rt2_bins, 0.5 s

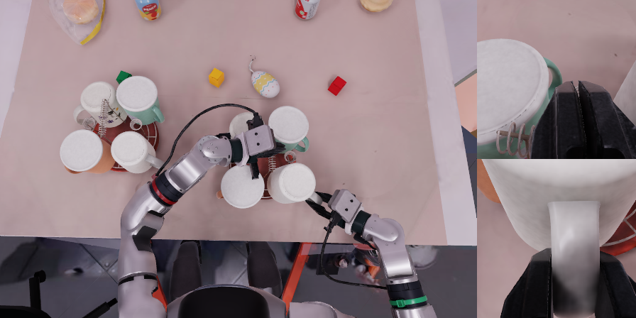R 234 -196 116, 50 71 -50, 81 -58 0, 18. L 342 -120 171, 16 -90 -39, -99 -17 -1, 3. Camera 137 -5 853, 26 -3 -97, -2 -100 2

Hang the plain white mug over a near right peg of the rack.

0 129 129 117 113 140 128 255 129 128 128 128 128 128 246
